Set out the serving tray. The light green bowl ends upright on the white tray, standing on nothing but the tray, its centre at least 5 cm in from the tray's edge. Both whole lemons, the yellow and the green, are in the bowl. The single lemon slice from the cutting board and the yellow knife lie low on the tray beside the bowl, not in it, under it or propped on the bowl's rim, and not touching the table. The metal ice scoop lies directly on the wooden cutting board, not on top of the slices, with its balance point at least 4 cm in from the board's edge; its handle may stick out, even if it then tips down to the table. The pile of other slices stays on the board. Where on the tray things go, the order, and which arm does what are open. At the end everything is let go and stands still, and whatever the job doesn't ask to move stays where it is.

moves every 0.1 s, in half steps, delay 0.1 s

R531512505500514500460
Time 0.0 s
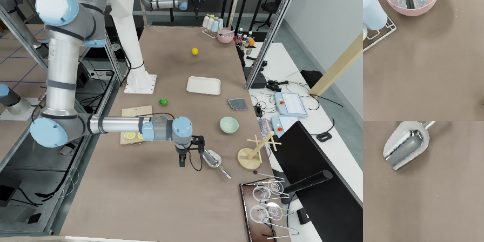C554 R501700332501600503495503400087 L543680725516599500500500400087

R559522508500530502460
R608540517498554502460
R647556523498574502490
R678566528498588502466
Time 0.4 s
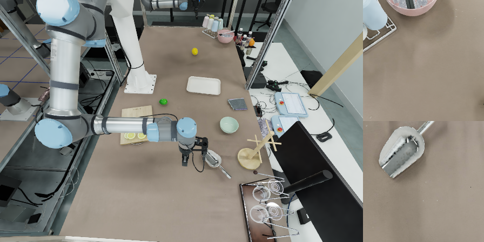C554 R510703333501600502480502402063 L543680725516599500500500400087

R696574532498598502481
R703576533498600502500
R703576535496600502500
R678566532498588502500
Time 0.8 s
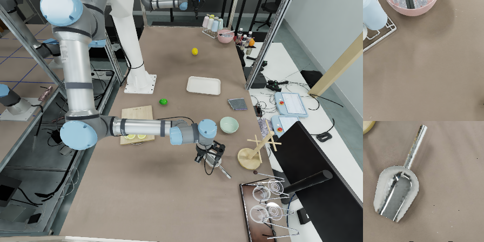C554 R530711335500600501447501415045 L543680725516599500500500400087

R652558528498576502500
R605540519498552500500
R566524513498532500500
R537514508498518500500
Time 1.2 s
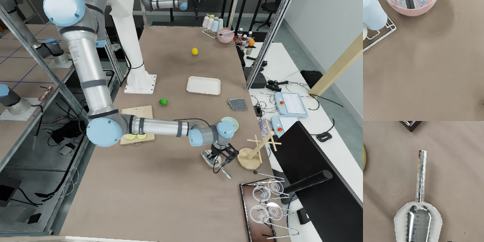C554 R549718338500600500423500436044 L543680725516599500500500400087

R519506506500508500500
R510504503
R504502504
hold
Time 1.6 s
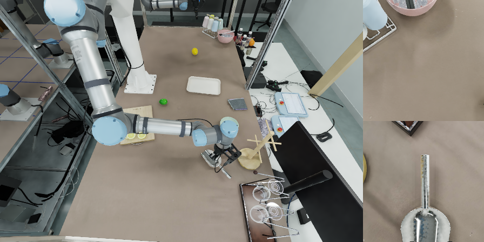C554 R552719339500600500419500441044 L543680725516599500500500400087

hold
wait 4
R518516482
R534532464
R555566444
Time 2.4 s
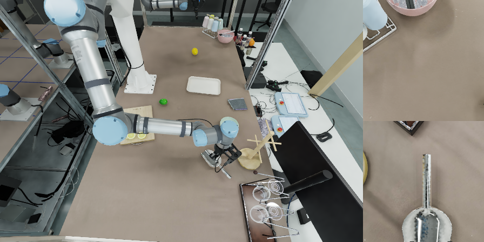C554 R553720339500600500420500441044 L543680725516599500500500400087

R569590430
R558606440
R543614453
R525598473
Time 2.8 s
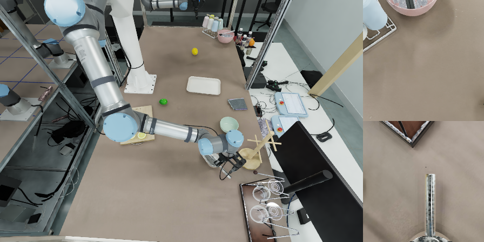C554 R560729332500600500420500440044 L543680725516599500500500400087

R512578485
R505552493
R502534496
R502518498498500500460
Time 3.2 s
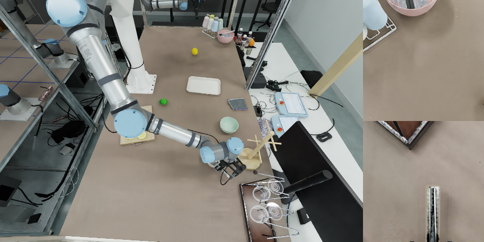C554 R562740329500600500420500440044 L543680725516599500500500400087

R502510498498500500460
R502504500500500500460
hold
R500500500500500500465
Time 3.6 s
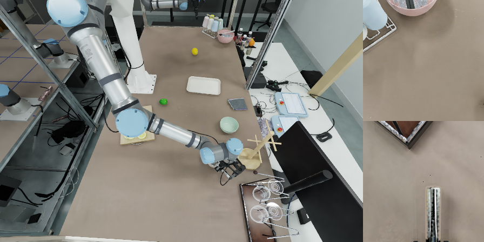C554 R562741329500600500420500440019 L543680725516599500500500400087

R500500500500500500481
R500500500500500500482
R500500500500500500482
R498474502500500500482
R494448503
R465420528500496500490
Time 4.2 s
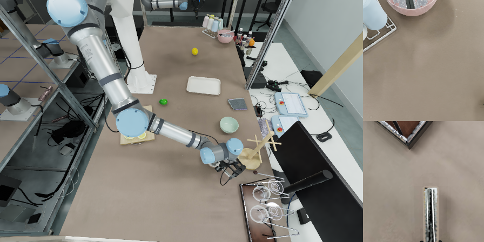C554 R562741330500600500420500440018 L543680725516599500500500400087

R435400549500492500490
R398408581500488500490
R370420604500486500490
R350442622500484500490
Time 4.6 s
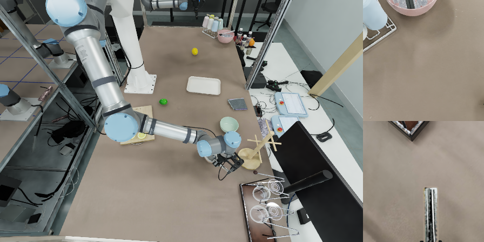C554 R554729336500600500422500438018 L543680725516599500500500400087

R337460634500482500490
R331472638500480500490
R328480641500480500490
R328486641500480500490
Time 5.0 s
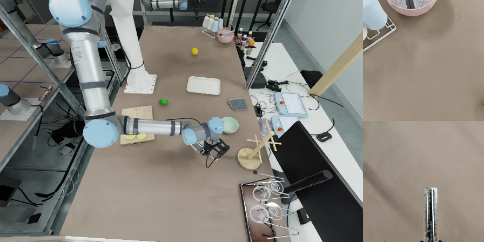C554 R537725350500600500426500432018 L543680725516599500500500400087

R326488643500480500490
R328488643500480500490
R328488643500480500490
R328488643500480500490
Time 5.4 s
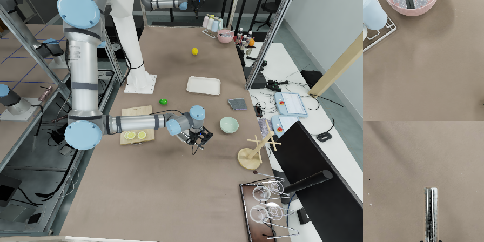C554 R517724368500600500432500427018 L543680725516599500500500400087

R330488640500480500490
R330488640500480500490
R330488640500482500490
R330488642500482500490
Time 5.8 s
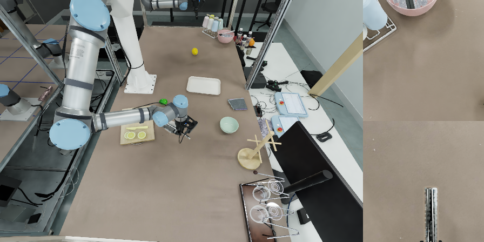C554 R493724387499600500439499420018 L543680725516599500500500400087

R330488642502482498490
R330488642502480498490
R330488642502480498490
R330488642502480500490
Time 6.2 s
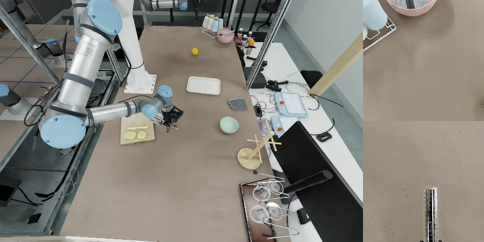C554 R473723404500600500446500416018 L543680725516599500500500400087

R330490642500480500490
R330496642500480500490
R330504640500480500490
R339526633502482500490
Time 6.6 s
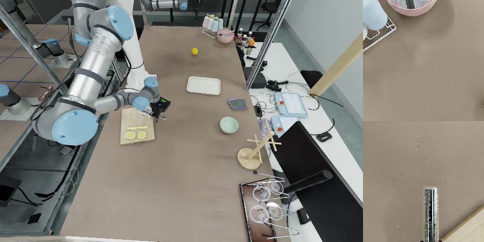C554 R452723422500600499453499412018 L543680725516599500500500400087

R346548627502484500490
R383568595502488500490
R415580569502492500490
R448572542
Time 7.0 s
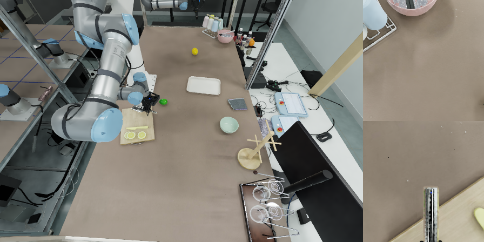C554 R437728434500600500459500409018 L543680725516599500500500400087

R472560521
R487540511
R495526507
R498516502500498500522
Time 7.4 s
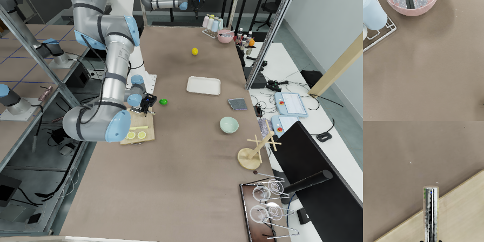C554 R432735438500600500460500408018 L543680725516599500500500400087

R500510502500498500522
R500504500500500500522
R500502500500500500522
R500500500500500500520
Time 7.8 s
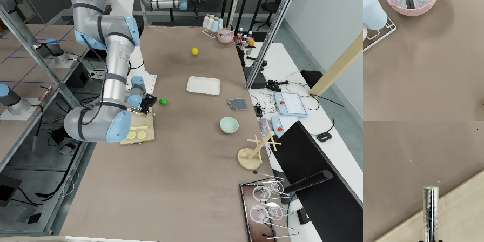C554 R432737438500600500460500408036 L543680725516599500500500400087

hold
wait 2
R500470500
R500440500
R484400482498490502500
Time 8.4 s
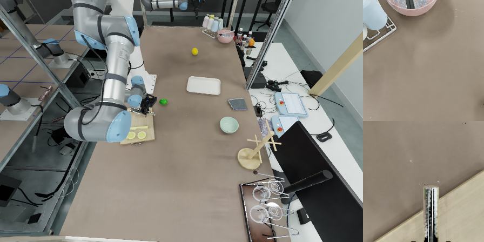C554 R432736438500600500460500408040 L543680725516599500500500400087

R466370461499480506500
R432388423499460512500
R404416391500442518500
R386452371502432524500
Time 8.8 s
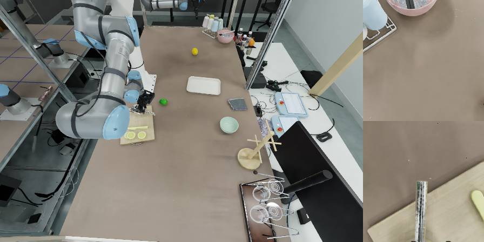C554 R428723434497600500468499405040 L543680725516599500500500400087

R377478358505426526500
R388494371504432524500
R403502383504440520500
R433502418503458514500
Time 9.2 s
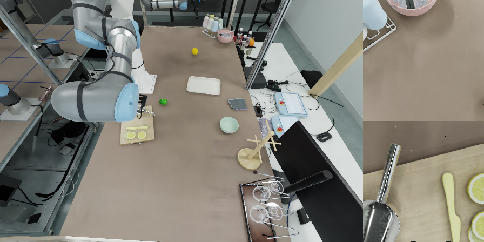C554 R412720416486599499500498400040 L543680725516599500500500400087

R460502448503474508500
R479500472502486504500
R490500485500494502500
R497500492
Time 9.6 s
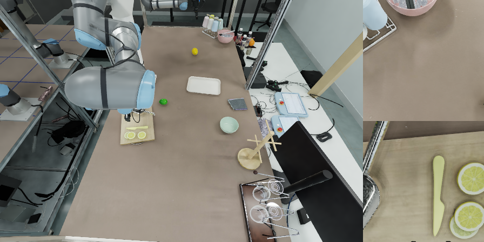C554 R407720411483599498510500401040 L543680725516599500500500400087

R500500496
hold
hold
hold
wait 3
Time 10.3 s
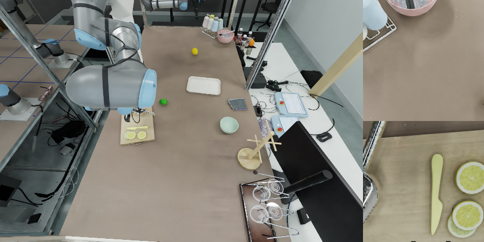C554 R407720410483598498511499401040 L543680725516599500500500400087

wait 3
R524520500503500492500
R548538497502500484500
R574576492503500474500
R589606489505500467500
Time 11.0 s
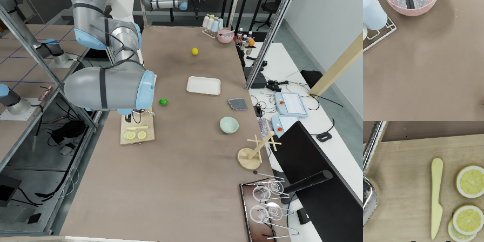C554 R409722410486599498511500401040 L543680725516599500500500400087

R577622488503500472500
R561628490502500478500
R540606494501500486500
R524584498501500492500
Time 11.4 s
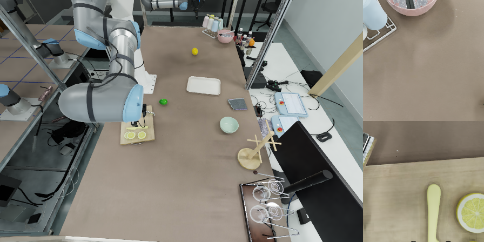C554 R419737409498600500511500401040 L543680725516599500500500400087

R514556499
R506536497
R502520498
R502512498
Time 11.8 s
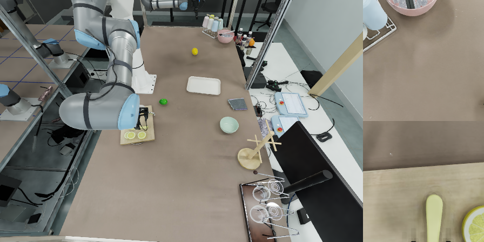C554 R420743409500600500511500401040 L543680725516599500500500400087

R500504498500500500460
R500500498500500500460
R500500498500500500460
hold
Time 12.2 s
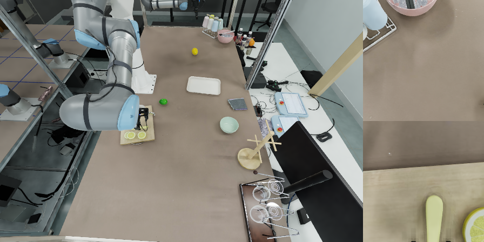C554 R420744409500600500510500401035 L543680725516599500500500400087

R500500498498500500469
R500500498498500500483
R500500498498500500483
R500472500500500500483
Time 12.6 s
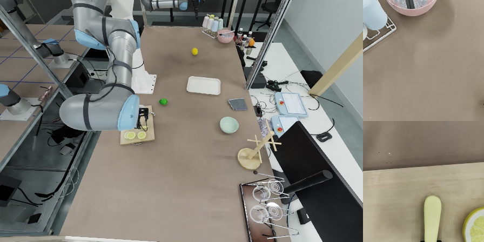C554 R420744409500600500511500401017 L543680725516599500500500400087

R502444502
R524404518
R544372534500502500490
R583372562500504500490
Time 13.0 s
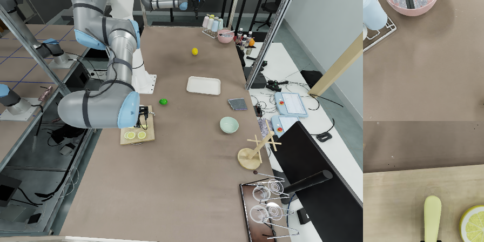C554 R422737410500600500510500401017 L543680725516599500500500400087

R615382585500506500490
R644412606500508500490
R663436620500508500490
R674460629502510500490
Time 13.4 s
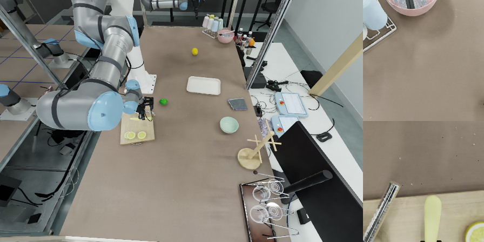C554 R433725418500600499508499400017 L543680725516599500500500400087

R683474632502510500490
R685484636502510500490
R687490635500510500490
R687492635500510500490
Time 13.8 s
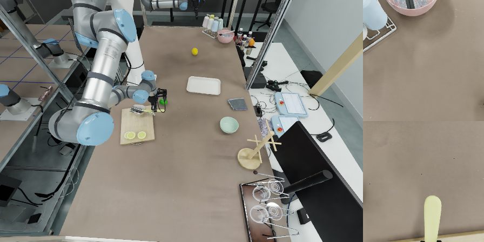C554 R454722434500600500504500400017 L543680725516599500500500400087

R687494635500510500490
R687494635500510500490
R687496635500510500490
R685496636500508500490
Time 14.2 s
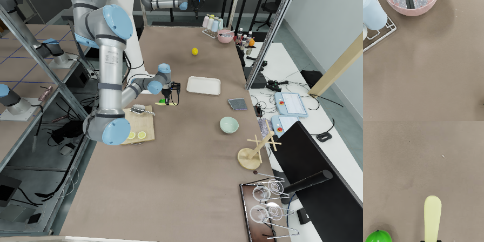C554 R477722450500600500500500400017 L543680725516599500500500400087

R685496636500508500490
R685496636500508500490
R685498636500510500490
R685498636500510500490
